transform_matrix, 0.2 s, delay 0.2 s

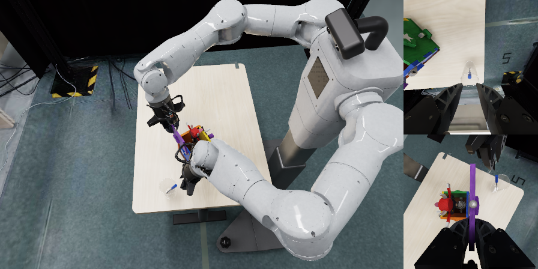R 497 -52 232, -19 19 -96, 88 46 -8, 7. L 479 135 165, 42 -6 -91, 13 99 0, 28. Camera 428 470 1071, -4 -50 -86, -100 9 0
right matrix: -0.432 0.881 -0.190 0.497 0.865 0.465 0.188 -0.052 0.254 -0.083 -0.964 0.232; gripper: 0.007
left matrix: -0.899 0.134 0.417 0.479 0.121 0.991 -0.057 0.135 -0.421 -0.001 -0.907 0.165; gripper: 0.028

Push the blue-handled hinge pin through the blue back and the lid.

right matrix: -0.432 0.881 -0.192 0.496 0.865 0.465 0.186 -0.051 0.253 -0.085 -0.964 0.232; gripper: 0.000
left matrix: -0.897 0.141 0.418 0.485 0.127 0.990 -0.060 0.135 -0.423 -0.001 -0.906 0.153; gripper: 0.029
